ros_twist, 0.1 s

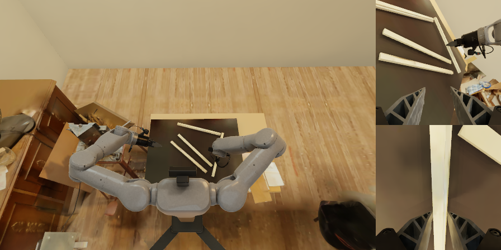R 333 -222 90, 24 -6 -97, 28 96 1, 17. L 336 162 215, -6 -86 -51, -52 -41 75, 33. Camera -155 -25 1392, 48 1 -88, 0 -100 -1

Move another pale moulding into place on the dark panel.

right_twist: {linear: {x: -0.001, y: -0.001, z: -0.019}, angular: {x: 0.00, y: 0.00, z: 0.00}}
right_gripper: {position: 0.000}
left_twist: {linear: {x: 0.000, y: 0.000, z: 0.000}, angular: {x: 0.00, y: 0.00, z: 0.00}}
left_gripper: {position: 0.033}
